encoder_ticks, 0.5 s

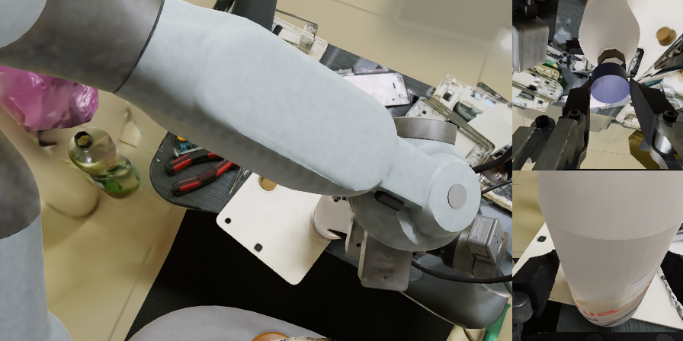R joints -41 34 -16 104 33 -4 -45, 364 -28 388, 11 90 -43, 99 -12 0, 74. L joints 108 83 -91 -116 -22 16 59, 362 -32 530, 30 5 -95, -17 99 0, 31. Camera 125 37 1235, 29 10 -95, 31 -95 0
1580,2429,1868,3236,2423,1999,1541,74,3272,2989,1013,733,1795,2229,2724,31

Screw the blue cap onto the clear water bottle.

1580,2429,1868,3236,2423,1999,1541,58,3328,2978,998,728,1844,2259,2744,12
